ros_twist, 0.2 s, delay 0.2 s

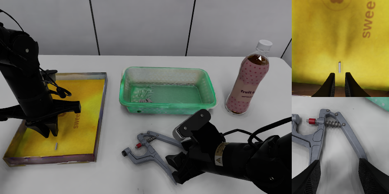R 263 -79 34, 51 47 -72, 67 -74 0, 49. L 303 226 62, -1 1 -100, 17 -98 -1, 12. Camera 15 2 445, 73 0 -68, 1 -100 1

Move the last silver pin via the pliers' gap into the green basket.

right_twist: {linear: {x: 0.020, y: 0.029, z: 0.001}, angular: {x: 0.00, y: 0.01, z: 0.24}}
right_gripper: {position: 0.090}
left_twist: {linear: {x: 0.003, y: 0.005, z: -0.085}, angular: {x: 0.00, y: 0.00, z: 0.00}}
left_gripper: {position: 0.011}
